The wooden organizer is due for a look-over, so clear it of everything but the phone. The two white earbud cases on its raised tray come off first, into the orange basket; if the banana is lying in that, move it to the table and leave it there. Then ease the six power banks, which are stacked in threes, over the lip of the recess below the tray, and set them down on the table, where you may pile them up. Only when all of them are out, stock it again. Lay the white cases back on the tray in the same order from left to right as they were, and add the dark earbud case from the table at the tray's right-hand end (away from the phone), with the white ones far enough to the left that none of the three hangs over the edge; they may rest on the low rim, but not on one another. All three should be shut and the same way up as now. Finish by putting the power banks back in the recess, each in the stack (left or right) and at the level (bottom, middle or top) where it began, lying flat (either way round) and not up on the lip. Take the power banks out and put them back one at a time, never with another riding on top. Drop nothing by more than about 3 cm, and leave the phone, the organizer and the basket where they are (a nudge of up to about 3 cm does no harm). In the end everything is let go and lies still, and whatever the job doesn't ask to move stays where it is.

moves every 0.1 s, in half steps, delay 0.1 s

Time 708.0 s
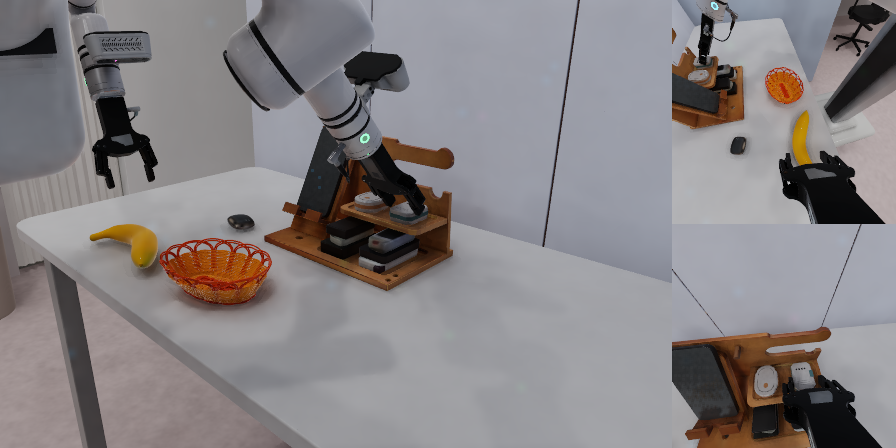C521 R527568453547577544569500428053e491504362 L413564471526591467421500438061e349488470

R504512509
R502510509e512486511
R502508511e514484511
R510506508
R505504503
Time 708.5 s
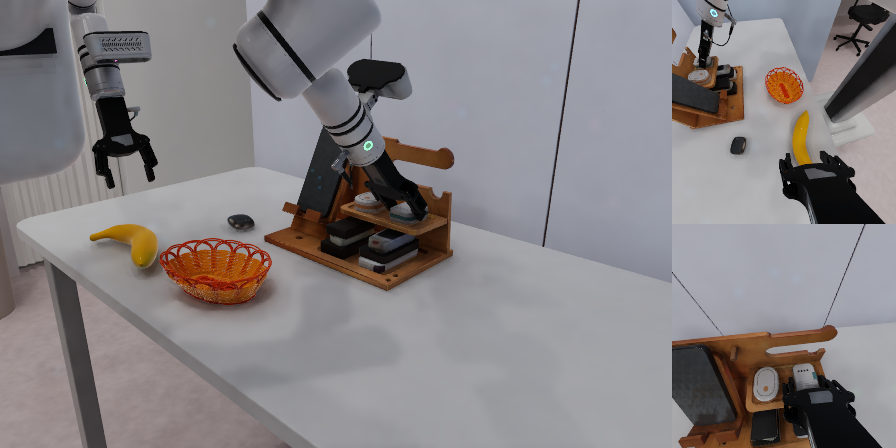C521 R529571455546577544569500428053e492503364 L413564471526591467421500438061e349488470

R501504504
R501506506
R499504504500500500476
R498502502500500500476e507492504
R498500502500500500485e507492504
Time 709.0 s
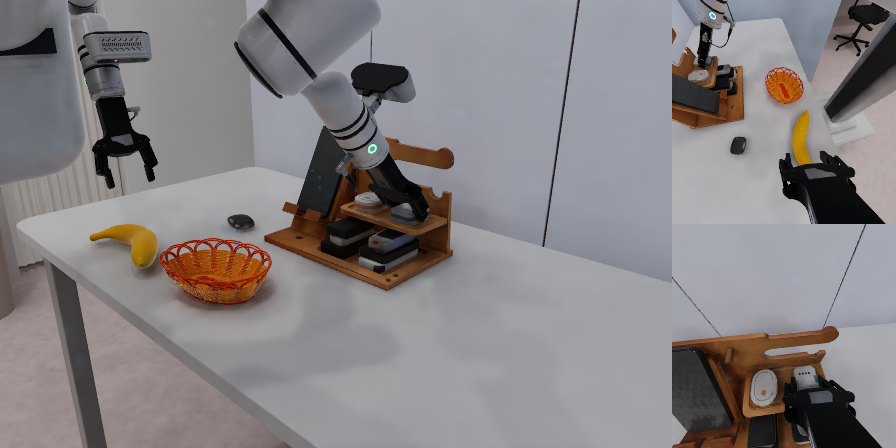C521 R529572455547576544569500427043e492502365 L413564471526591467421500438061e349488470

R500500500500500500486
R500500500500500500486
R500500500500500500486
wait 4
R500492500
R500482500
R495464497500496500490
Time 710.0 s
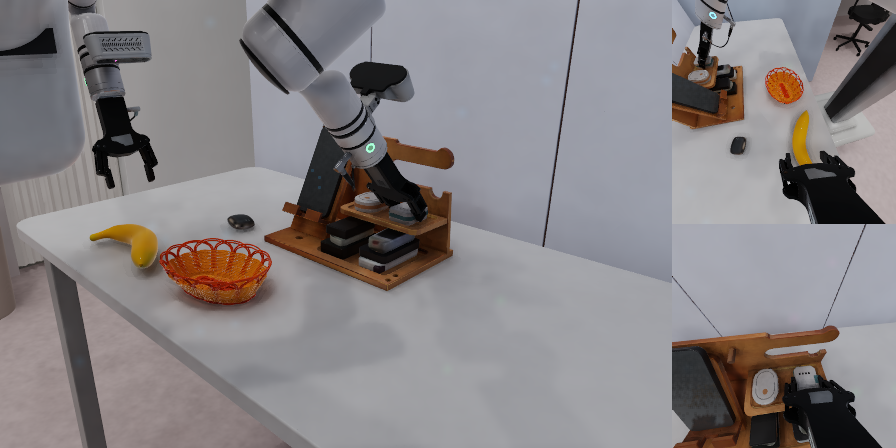C521 R529571455546577544569500427043e493501364 L413564471526591467421500438061e349488470

R487454493500494500490
R467470481500486500490
R449488469498478498490
R439500462498478500490
R471500475500488500490
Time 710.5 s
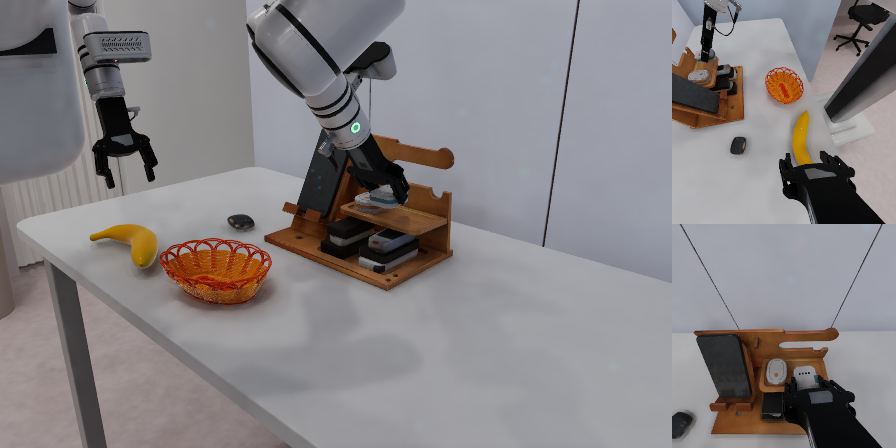C521 R519564452540577550578500437043e496501358 L413564471526591467421500438061e349488470

R470500477500486500490
R451498471500480500490
R435500468500476500490
R466502476498486500490
R466502478500486500490
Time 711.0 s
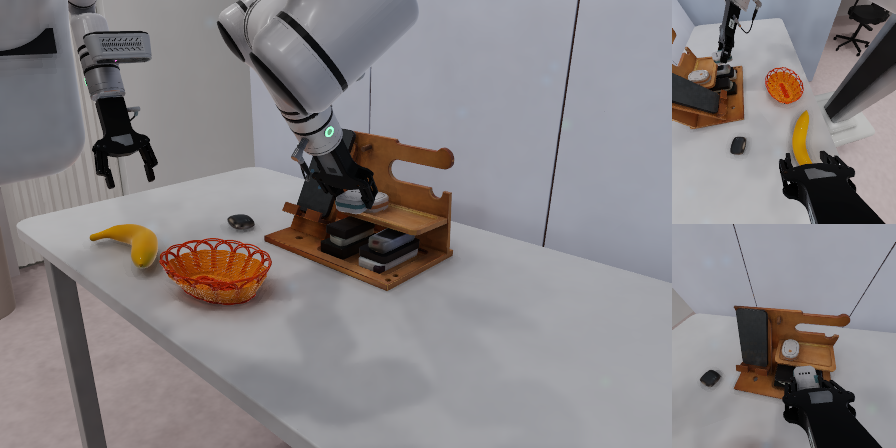C521 R506564446531577556587500451043e497503348 L413564471526591467421500438061e349488470

R449502473500480498490
R436506466500476500490
R466502478500486500490
R466504478500486500490
R447506472500478498490
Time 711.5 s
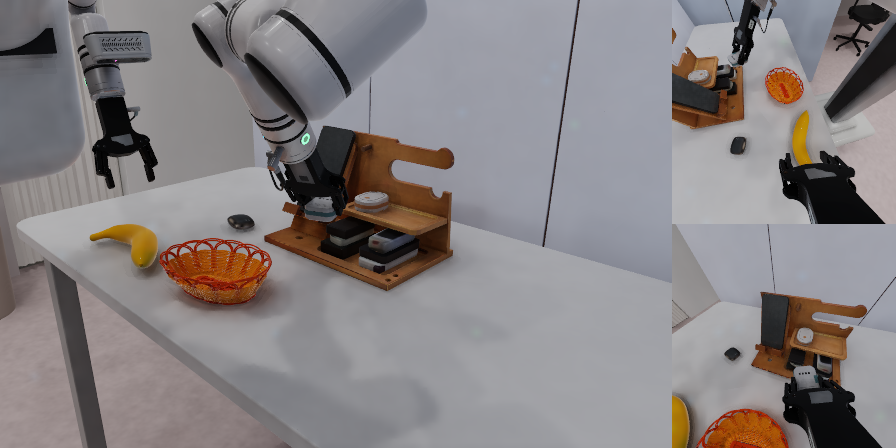C521 R494564440522577560594500465043e498503340 L413564471526591467421500438061e349488470

R436510466500476500490e490504459
R468506479500486500490e491504474
R463510480500486500490
R446512474500480500490
R435516468500476500490
